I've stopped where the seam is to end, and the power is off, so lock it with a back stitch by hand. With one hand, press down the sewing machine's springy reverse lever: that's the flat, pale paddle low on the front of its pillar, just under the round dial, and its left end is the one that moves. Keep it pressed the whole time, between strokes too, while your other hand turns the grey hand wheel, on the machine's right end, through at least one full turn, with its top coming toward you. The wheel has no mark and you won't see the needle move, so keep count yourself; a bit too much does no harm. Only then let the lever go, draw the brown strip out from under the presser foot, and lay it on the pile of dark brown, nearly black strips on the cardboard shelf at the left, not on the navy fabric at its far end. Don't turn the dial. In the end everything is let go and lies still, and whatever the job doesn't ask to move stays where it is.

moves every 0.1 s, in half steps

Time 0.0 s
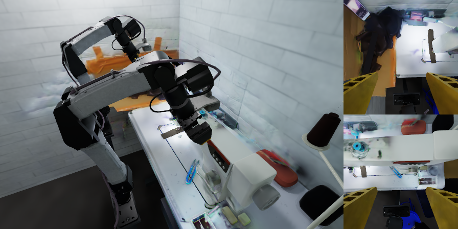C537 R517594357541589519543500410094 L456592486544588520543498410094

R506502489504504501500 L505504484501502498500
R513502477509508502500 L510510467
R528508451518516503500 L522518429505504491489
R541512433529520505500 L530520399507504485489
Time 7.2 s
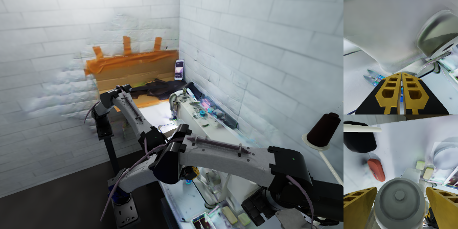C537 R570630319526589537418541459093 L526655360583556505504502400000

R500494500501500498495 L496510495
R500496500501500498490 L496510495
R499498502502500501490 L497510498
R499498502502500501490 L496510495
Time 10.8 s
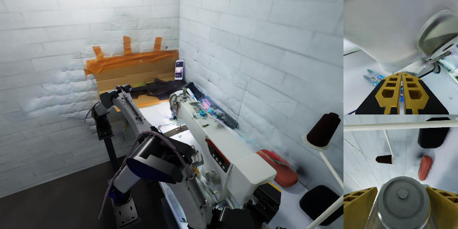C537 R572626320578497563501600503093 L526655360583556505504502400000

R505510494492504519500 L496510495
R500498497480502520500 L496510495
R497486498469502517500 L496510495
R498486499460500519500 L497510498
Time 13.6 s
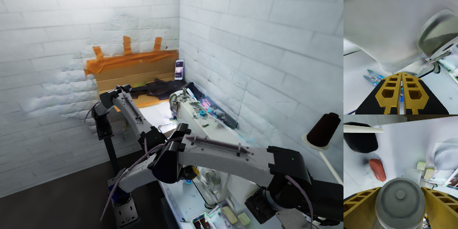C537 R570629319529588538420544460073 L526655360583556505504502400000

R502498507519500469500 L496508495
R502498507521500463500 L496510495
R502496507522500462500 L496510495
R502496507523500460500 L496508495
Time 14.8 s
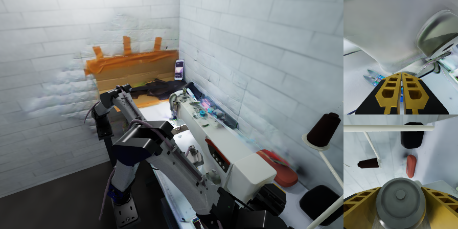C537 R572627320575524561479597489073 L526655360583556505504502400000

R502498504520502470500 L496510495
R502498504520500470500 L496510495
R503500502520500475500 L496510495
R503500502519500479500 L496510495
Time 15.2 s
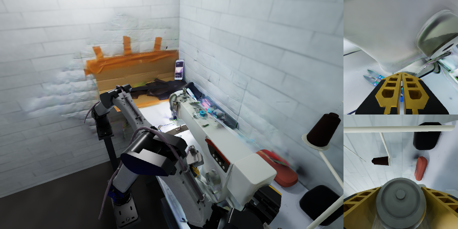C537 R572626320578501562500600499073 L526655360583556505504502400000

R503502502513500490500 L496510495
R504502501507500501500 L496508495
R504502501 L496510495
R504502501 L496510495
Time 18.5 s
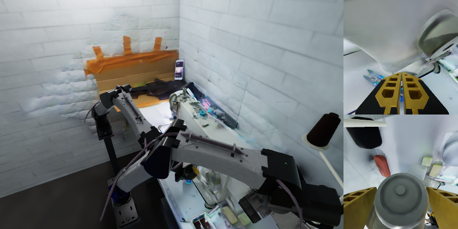C537 R569628321531584544420548465094 L526655360583556505504502400000

R508508483476496514500 L496510495
R507504488485496503500 L496510495
R502502494493496499495 L496510495
R501500498497496500495 L496510495
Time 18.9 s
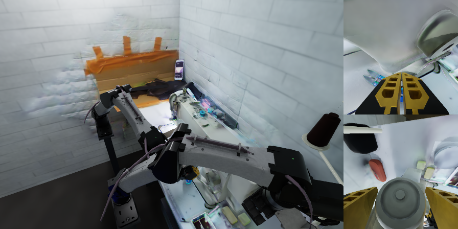C537 R570629319527589537418541461091 L526655360583556505504502400000

R502500501500496500490 L496510495
R502500504501496498490 L496510495
R502500504501496498490 L496510495
R500500503501496498490 L496510495
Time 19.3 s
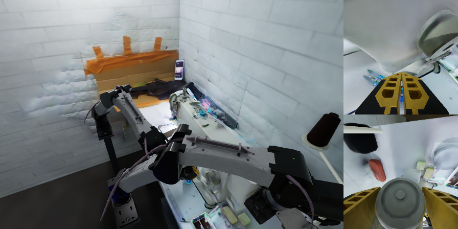C537 R570629318527589537418541460076 L526655360583556505504502400000

R500500503501498498490 L496508495
R500500503501498498490 L496510495
R499500504502500501495 L496510495
R500500503502500501495 L496510495
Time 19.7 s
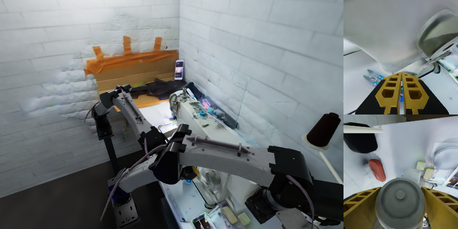C537 R570629318527589537419541459074 L526655360583556505504502400000

R502500504506500489495 L496510495
R502498504510500480505 L496510495
R502498507519498469500 L496510495
R502498507521498463500 L496510495
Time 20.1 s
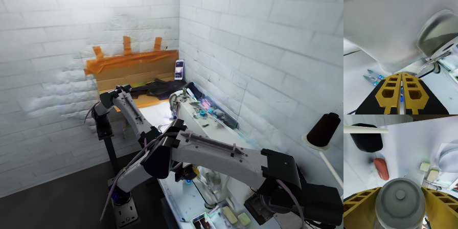C537 R570629319537583542424553462074 L526655360583556505504502400000

R502498507523498460500 L496510495
R502498507526498457500 L496510495
R502498507526498457500 L496510495
R501498508526498457500 L496510495
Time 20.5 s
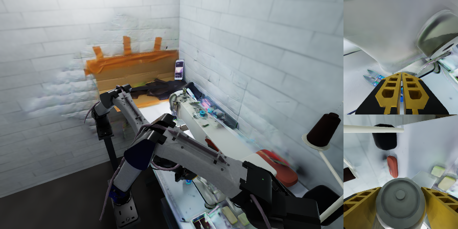C537 R571628319556564552441575471074 L526655360583556505504502400000

R502498507526500457500 L496510495
R501496508525500458500 L496510495
R501496508523500460500 L496510495
R501498506522502462500 L496510495
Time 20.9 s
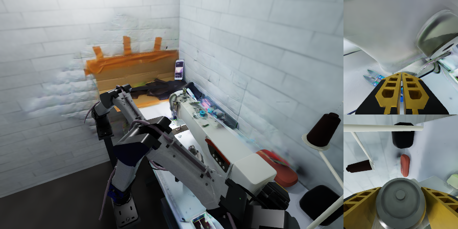C537 R572627319570537560466592483074 L526655360583556505504502400000

R501498506523502464500 L496510495
R501498506521504466500 L496510495
R502498504520504470500 L496510495
R502500504520504470500 L496510495
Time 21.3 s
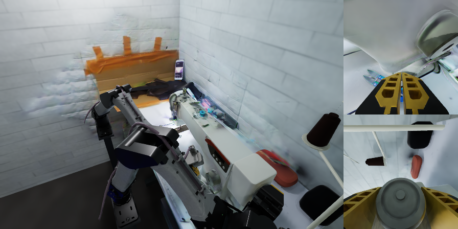C537 R572626319577511563490599494074 L526655360583556505504502400000

R502500504518504476500 L496510495
R502500504518504481500 L496510495
R503500502511504489500 L496510495
R503502502507504498500 L496510495
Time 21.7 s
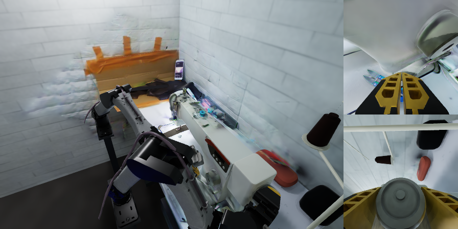C537 R572626320577497563503600501074 L526655360583556505504502400000

R503502502504504501521 L496510495
R503502502503504502521 L496510495
R504502501505504504512 L496510495
R502502497505506504500 L496510495
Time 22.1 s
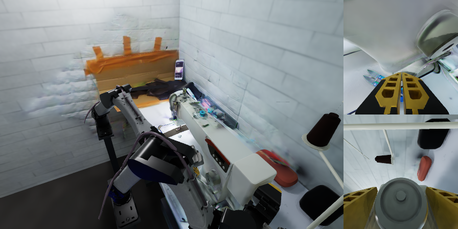C537 R572625320577496563504600501093 L526655360583556505504502400000

R501502496505504504500 L496510495
R500504497 L496510495
R498504499497502510500 L496510495
R497506500494502518500 L496510495
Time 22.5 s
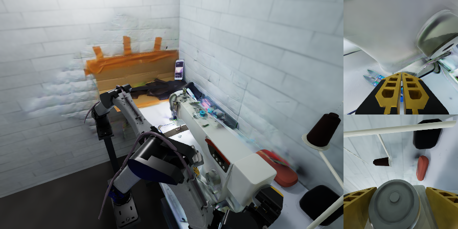C537 R573628320578501562495600505094 L526655360583556505504502400000

R497488500481500518500 L496510495
R500486500472498519500 L496510495
R501486498462496523500 L496510495
R504488498453496524500 L496510495
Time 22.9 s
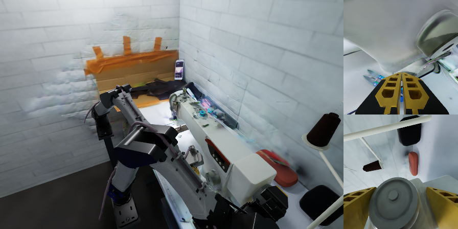C537 R571629320574524563467594503094 L526655360583556505504502400000

R505490496444494530500 L496510495
R509492495439490536500 L496510495
R511494496437488542500 L496510495
R516500489436484547500 L496508495
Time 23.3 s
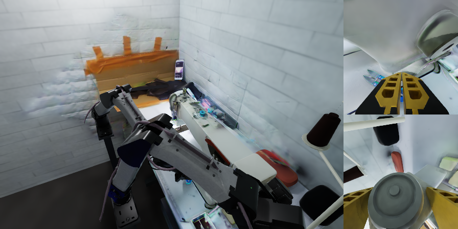C537 R569629322555561558436575483094 L526655360583556505504502400000

R516500479443488544500 L496510495
R515498474447490542500 L496510495
R514498473456492531500 L496510495
R515498474464494523500 L496510495
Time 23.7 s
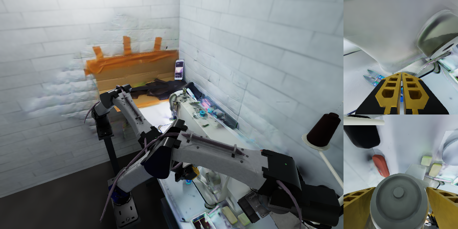C537 R569630321530585544419547465094 L526655360583556505504502400000

R512498479476496512500 L496510495
R511496483484496501500 L496510495
R507492491491496495500 L496510495
R505488496496496495500 L496510495
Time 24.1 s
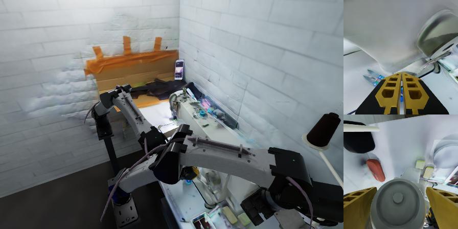C537 R569631319525589538417540461094 L526655360583556505504502400000

R506488499499496494500 L496510495
R506488499499496494500 L496510495
R504490501 L496510495
R502494501 L496510495
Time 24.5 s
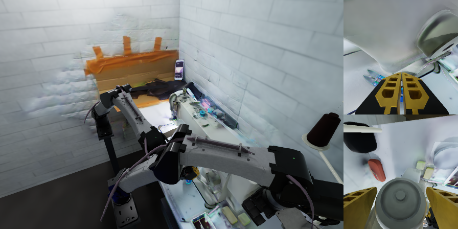C537 R570629319526589537418541459094 L526655360583556505504502400000

L496510495
L496510495
L496508495
L496510495
L496510495
L496508495
L496510495
R502500501501500498495 L496510495
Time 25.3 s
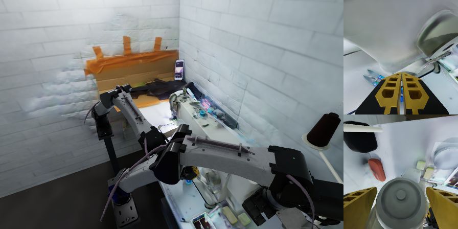C537 R570629319526589537419541459093 L526655360583556505504502400000

R500500500501500498495 L496510495
R500500500500500500490 L496510495
R500500500500500500490 L496510495
R500500500500500500490 L496510495
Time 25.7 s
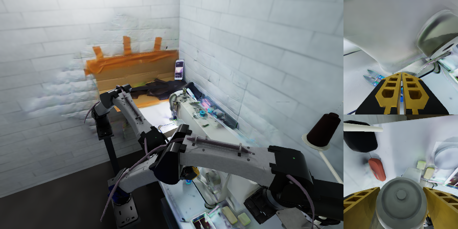C537 R570629319526589538419542459080 L526655360583556505504502400000

R500500500500500500490 L496510495
R500500500500500500490 L496508495
R500500500500500500490 L496510495
R502500501501500498491 L496510495
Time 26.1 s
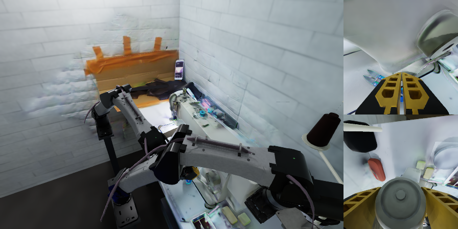C537 R570629319526589537419541459073 L526655360583556505505502400000

R502500501501500498495 L496510495
R500500500500500500495 L496510495
R502498501506500489495 L496510495
R503498502512500479505 L496508495
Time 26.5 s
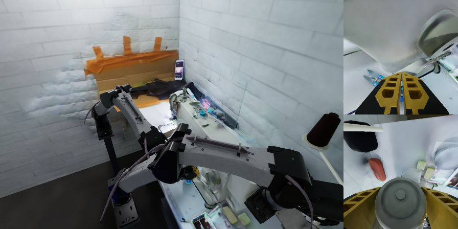C537 R570629319529588539420544460073 L526655360583556505505502400000

R504498505516500469500 L496510495
R504498505520500465500 L496510495
R504498505522500462500 L496510495
R504498505523500460500 L496510495
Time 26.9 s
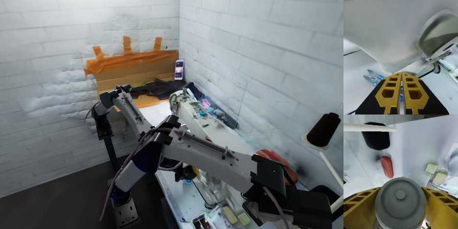C537 R571629319547574548432565466073 L526655360583556505505502400000

R504498505523500457500 L496510495
R502498504525502458500 L496510495
R502498504523502460500 L496510495
R502498504522500462500 L496510495
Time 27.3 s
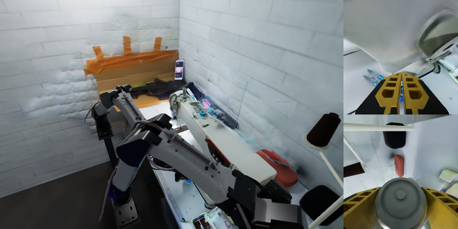C537 R571628320565551557454586476073 L526655360583556505505502400000

R502498504524502463500 L496508495
R502498504523502464500 L496510495
R503498502521504466500 L496510495
R503498502520504468500 L496510495
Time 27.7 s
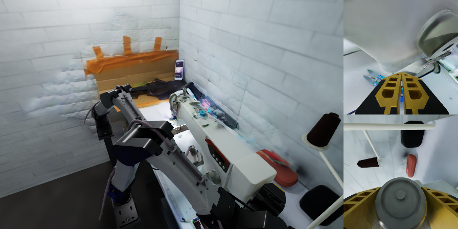C537 R572627320575523562479597489073 L526655360583556505505502400000

R502498501520504470500 L496510495
R502498501521504473500 L496510495
R503500500518504476500 L496510495
R504500498518504481500 L496510495
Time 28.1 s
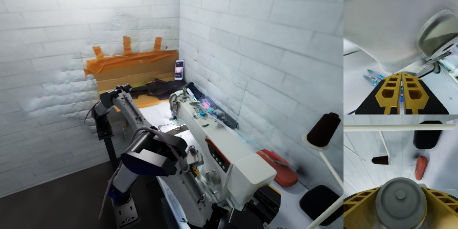C537 R572626320578501563500600499073 L526655360583556505505502400000

R506502499513502490500 L496510495
R506502499507502498500 L496510495
R506502499505504504521 L496510495
R506502499503504502521 L496510495
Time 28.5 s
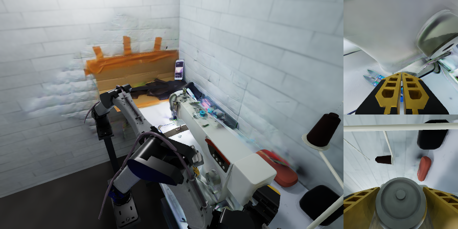C537 R572626320578496563504600501087 L526655360583556505505502400000

R506502499503504502512 L496510495
R506502499 L496510495
R504502498 L496510495
R505502496 L496510495
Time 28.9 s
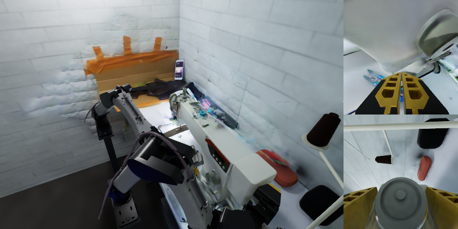C537 R572626320577496563504600502093 L526655360583556505505502400000

R504504495497504510500 L496510495
R502504497492502519500 L498508496
R501488498481502518500 L496510495
R502486497472500519500 L496510495
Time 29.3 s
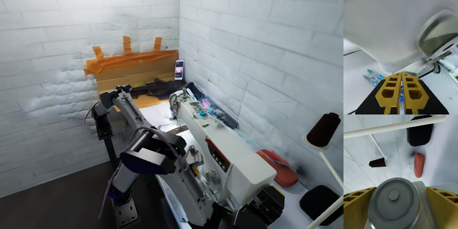C537 R572629321577510563483598505094 L526655360583556505505502400000

R504488495463500522500 L496510495
R506490495453498524500 L496510495
R506490495446496531500 L496510495
R509492495438492538500 L496510495
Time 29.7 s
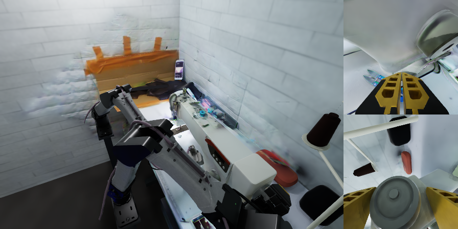C537 R570629321567541562451587495094 L526655360583556505505502400000

R512496491434490543500 L496508495
R515500484434486545500 L496510495
R514504478442488546500 L496510495
R514506473446490544500 L496510495
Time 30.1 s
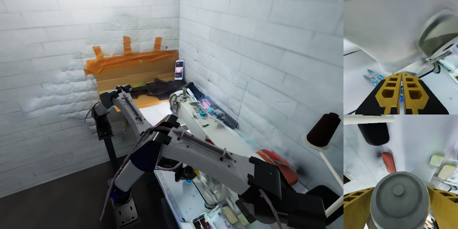C537 R569629323541575552426560472094 L526655360583556505505502400000

R512504471456494534500 L496510495
R509502472462494526500 L496510495
R507500475475496513500 L496510495
R509500479483496502500 L496510495
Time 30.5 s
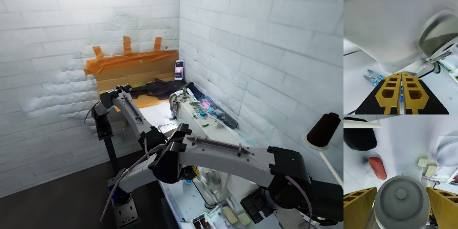C537 R570630320526588540418542462094 L526655360583556505505502400000

R505498486490498497495 L496510495
R502494494495498496495 L496510495
R502494497498496496490 L496510495
R501494498498496496490 L496510495
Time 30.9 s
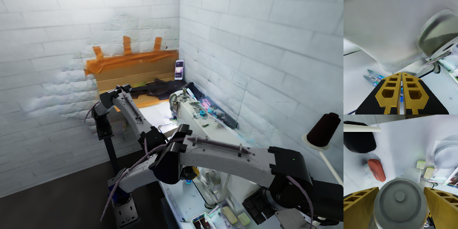C537 R570630319526589538418541460083 L526655360583556505505502400000

R501492498500496497490 L496510495
R501492498500498497490 L496510495
R501494498500500497490 L496510495
R501498498501500498490 L496510495
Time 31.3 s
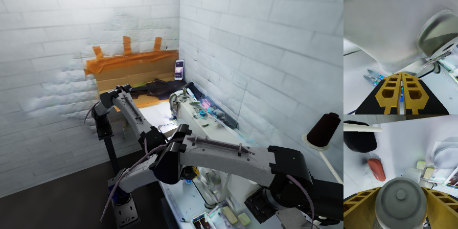C537 R570630319526589537419541459074 L526655360583556505505502400000

R500498500501500498495 L496510495
R502498501501500498495 L496510495
R502498501506500489495 L496510495
R503498502512500479505 L496510495
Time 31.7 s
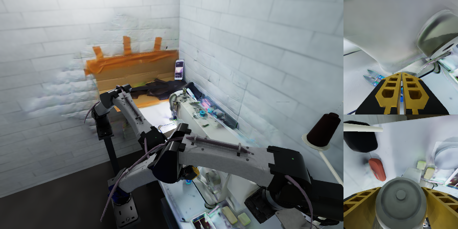C537 R570629319529588538420544460074 L526655360583556505505502400000

R504498505517500468500 L496510495
R504498508521498463500 L496510495
R504496508523498460500 L496508495
R503496510525498458500 L496510495
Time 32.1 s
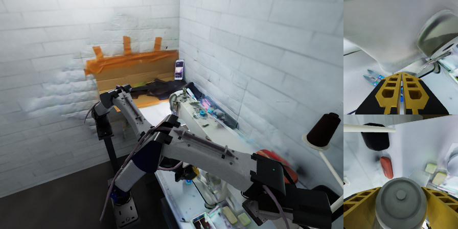C537 R571629319547575546431564466074 L526655360583556505505502400000

R503496510526498457500 L496510495
R503496510526498457500 L496510495
R504496508526498457500 L496510495
R502496507525498458500 L496510495
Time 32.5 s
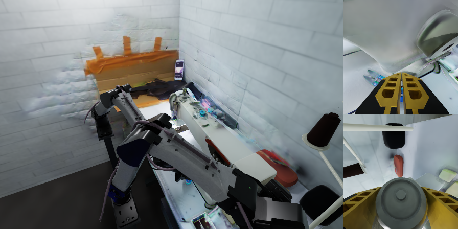C537 R571628320565552556453585476074 L526655360583556505505502400000

R502496504525500461500 L496510495
R502498504525502461500 L496510495
R502498501523502464500 L496510495
R502498501522504469500 L496508495
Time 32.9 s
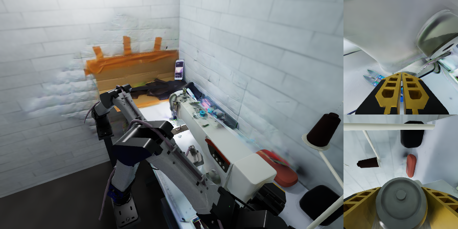C537 R572627320575524562479597489074 L526655360583556505505502400000

R502498501520504470500 L496510495
R502498501520502470500 L496510495
R503500500520502475500 L496510495
R503500500517502478500 L496510495
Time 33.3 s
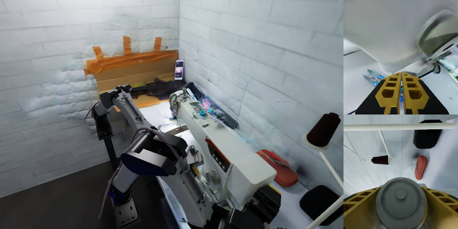C537 R572626320577501563499600499074 L526655360583556505505502400000

R503502500513504490500 L496510495
R504504498508504499500 L496508495
R504502498503504502500 L496510495
R504502498503504502500 L496510495
